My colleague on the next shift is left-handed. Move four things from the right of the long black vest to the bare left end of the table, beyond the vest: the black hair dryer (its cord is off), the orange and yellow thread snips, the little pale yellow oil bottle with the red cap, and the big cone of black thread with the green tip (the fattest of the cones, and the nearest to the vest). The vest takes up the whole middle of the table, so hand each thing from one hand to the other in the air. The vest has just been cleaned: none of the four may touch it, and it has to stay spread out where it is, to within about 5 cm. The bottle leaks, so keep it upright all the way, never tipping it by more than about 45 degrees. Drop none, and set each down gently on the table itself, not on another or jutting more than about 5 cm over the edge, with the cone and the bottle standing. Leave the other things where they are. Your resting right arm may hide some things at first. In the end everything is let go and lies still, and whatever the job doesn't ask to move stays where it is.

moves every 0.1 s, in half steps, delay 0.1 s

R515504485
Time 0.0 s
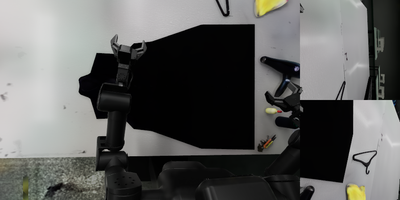C595 R658685267472557577594499535107e639672151 L495687320516528595598502482107e477684185

R529510472498502498500
R541516461496506499500
R541516459496506501500
R543516459496506501500
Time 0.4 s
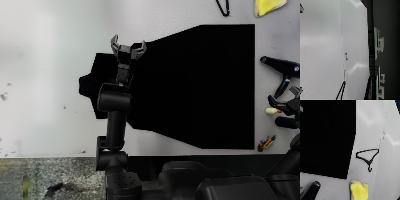C595 R664686262473558577594499533107e638671148 L495687320516528595598502482107e477684185

R543516459496504499500
R543516459496504499500
R543516459496504501500
R543516459496506501500
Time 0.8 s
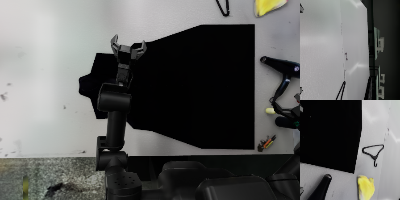C595 R672689254475560576595499531107e638669144 L495687320516528595598502482107e477684185

R545516458496506499500
R542516457496504499500e507482474
R542516457496504499500e507480476
R545516458496504499500
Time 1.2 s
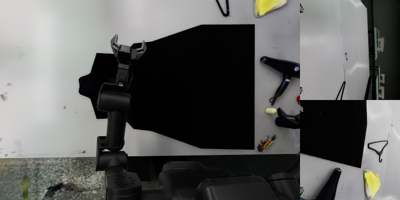C595 R680692246478562576596500528107e638666140 L495687320516528595598502482107e477684185

R543514459496504499500
R543514459496506499500
R543514461496504499500
R543514459496504499500
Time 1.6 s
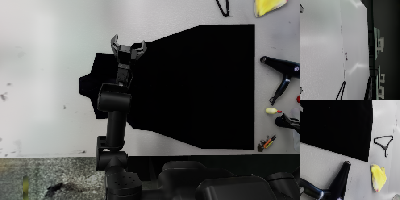C595 R688694238480564574597500525107e639664137 L495687320516528595598502482107e477684185

R545514458496504499500
R543514459496504499500
R543514461496504499500
R543516461496504499500
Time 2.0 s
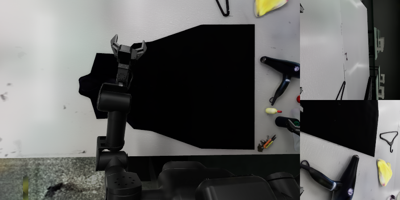C595 R697697230482566573597500523107e640662135 L495687320516528595598502482107e477684185

R543516461496506499500
R541518461496506499500
R541518461
R541522461496504499500
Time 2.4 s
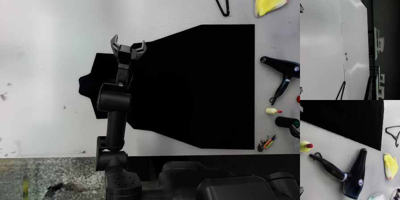C595 R705701223485568572598500520107e642661135 L495687320516528595598502482107e477684185

R541522461496504499500
R524512477
R520512480498502500500
R522512479
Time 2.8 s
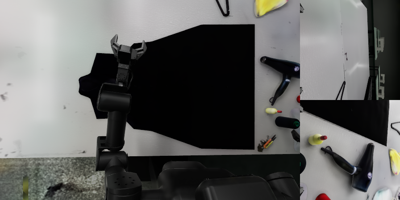C595 R711704216487569571598500518107e643659135 L495687320516528595598502482107e477684185

R524514477498504500500
R518508486
R514506489
R513506491498500498500
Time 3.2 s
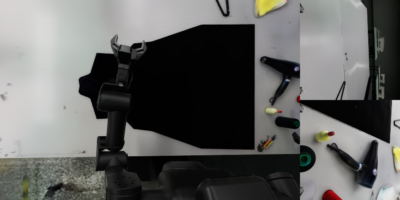C595 R714707213488570571599501517107e645659135 L495687320516528595598502482107e477684185

R511506492
R509504494
R509504494
R507504495
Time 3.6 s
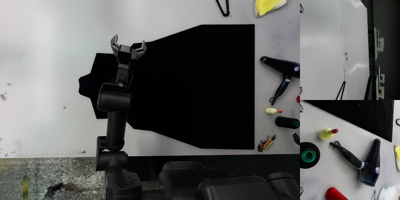C595 R716708211488570570599500516107e645658136 L495687320516528595598502482107e477684185

R507504495500502500500
R507504495
R505502497
hold
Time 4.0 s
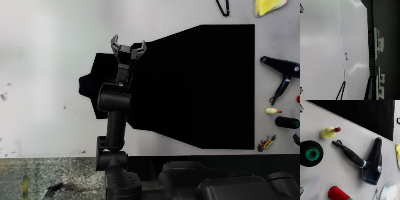C595 R717709210488570570599501516107e646658136 L495687320516528595598502482107e477684185

R502498502
R502498502
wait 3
R503516505
R504534509
R501546516498500500490
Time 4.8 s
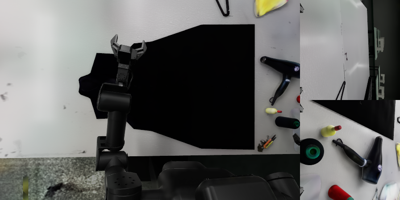C595 R718711210489570570599500516107e646659137 L495687320516528595598502482107e477684185

R502546518498500500490
R498528513500500500492
R498524513500500500493
R497524515500500500495
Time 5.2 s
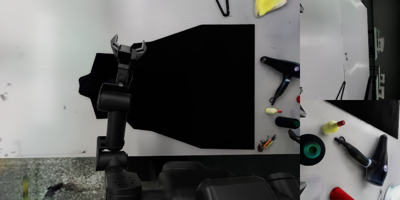C595 R719718213489571570599500515097e647660141 L495687320516528595598502482107e477684185

R495524515
R498518513
R498514511500500500495
R498512511500500500495
